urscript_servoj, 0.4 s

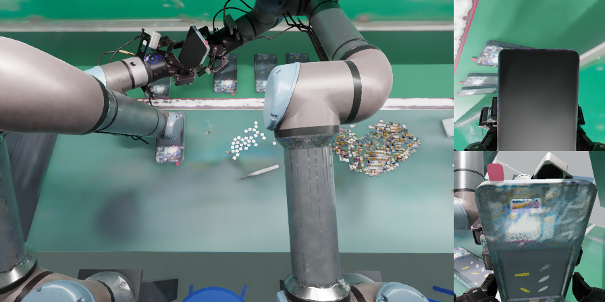R joints 95 -26 40 -42 -26 13, 671 124 135, -47 86 -21, 83 51 22, 88. L joints 74 -48 113 -223 -122 27, 670 109 168, 61 -73 -30, 79 56 24, 87. Camera 73 0 780, 42 1 -91, 1 -100 -1
servoj([1.6528, -0.4467, 0.6905, -0.7250, -0.4616, 0.2185]) # right
rq_move(0) # right
servoj([1.2979, -0.8432, 1.9663, -3.8947, -2.1375, 0.4767]) # left
rq_move(2) # left

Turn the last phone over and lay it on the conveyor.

servoj([1.6596, -0.4259, 0.6358, -0.6918, -0.4986, 0.1855]) # right
servoj([1.2951, -0.8411, 1.9661, -3.8954, -2.1443, 0.4754]) # left
rq_move(52) # left
